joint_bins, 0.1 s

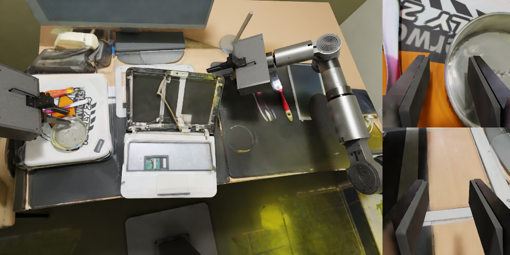R joints 145 -84 -89 -35 60 87 -88, 624 -128 110, 13 83 -55, 99 -16 -1, 26. L joints -124 -73 120 -76 -63 86 57, 557 284 65, -3 -58 -81, -99 -10 11, 24. Camera 305 91 652, 29 -22 -93, -18 -97 17

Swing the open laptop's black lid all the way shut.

124 128 128 120 128 130 132 81 127 130 127 126 126 130 128 76
